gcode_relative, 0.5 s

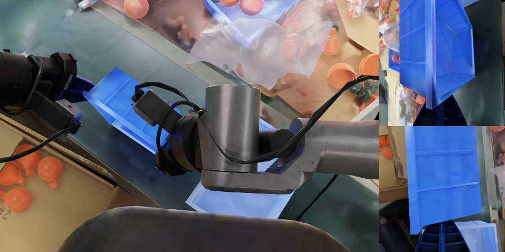R 316 30 202, 24 32 -91, 83 -55 3, 0. L 402 188 206, 25 -60 -76, -70 43 -57, 0. Camera 119 -17 932, 30 3 -95, 8 -100 0

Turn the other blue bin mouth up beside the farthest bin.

T1 G91 G1 X-6.6 Y-11.8 Z-4.5 A8.6 B14.4 C-0.1 S0.0
T2 G91 G1 X-1.5 Y-12.7 Z-3.3 A9.2 B15.5 C0.1 S0.0
